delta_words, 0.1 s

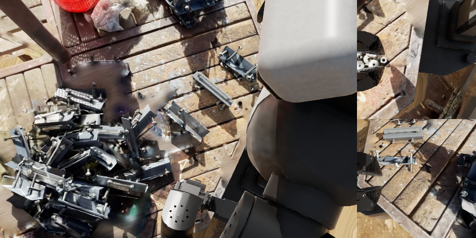R 267 1047 505, -26 86 -43, 54 50 68, 18. L 58 1137 -56, 13 99 -4, -32 0 -95, 20. Camera 1165, 0 99 17, 100 0 0

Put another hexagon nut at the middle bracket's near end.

R right 0 tipaway 0 open 1 L right 1 down 5 cw 2 close 1
